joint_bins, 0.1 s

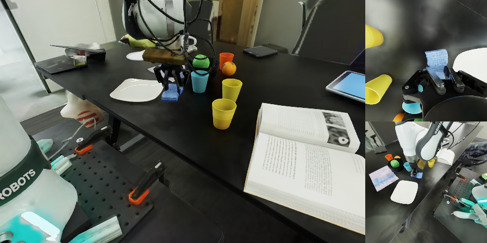R joints -24 39 38 -123 -47 147 25, 526 165 55, 3 1 -100, -41 91 0, 47. Camera 53 -309 395, 60 54 -59, 66 -75 0

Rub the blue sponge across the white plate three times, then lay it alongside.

134 130 128 131 130 127 137 21
